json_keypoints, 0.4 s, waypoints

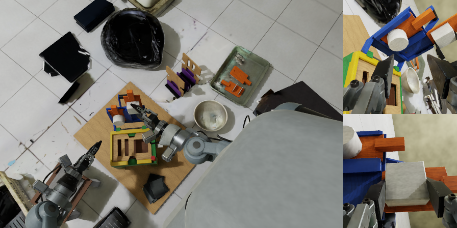R 434 -78 351, 99 10 -11, 12 -11 99, 48. L 448 113 319, 25 -93 -26, -42 -35 84, 42. Camera 123 51 1200, 21 -23 -95, -75 -67 0
{"right": {"points": [315.3, -89.4, 364.4, 429.7, -74.1, 317.4, 438.1, -81.9, 384.3]}, "left": {"points": [417.7, 224.5, 350.1, 434.5, 101.9, 344.3, 460.7, 123.5, 292.7]}}

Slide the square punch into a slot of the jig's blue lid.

{"right": {"points": [310.2, -84.4, 327.8, 427.5, -72.8, 302.0, 430.5, -75.6, 325.8]}, "left": {"points": [417.5, 224.3, 350.2, 434.3, 101.7, 344.2, 460.4, 123.3, 292.7]}}
